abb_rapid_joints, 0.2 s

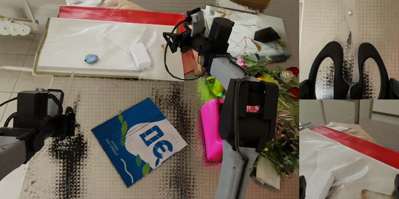R joints -3 135 103 15 -41 -10, 645 -157 180, 76 61 -21, 63 -78 -1, 98. L joints -2 78 34 -8 1 -1, 330 215 67, 61 -4 -79, -3 -100 2, 85. Camera 10 -3 714, 53 -9 -84, -1 -100 9
T_ROB_R: MoveAbsJ [-3.2,134.9,103.4,15.3,-41.1,-10.2], vmax, fine, tool0;
T_ROB_R: g_MoveTo 98.2;
T_ROB_L: MoveAbsJ [-2.3,77.8,33.9,-8.5,0.8,-1.0], vmax, fine, tool0;
T_ROB_L: g_MoveTo 84.6;

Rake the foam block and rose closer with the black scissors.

T_ROB_L: MoveAbsJ [-3.4,81.9,29.5,-3.3,-1.4,-1.7], vmax, fine, tool0;
T_ROB_L: g_MoveTo 43.0;
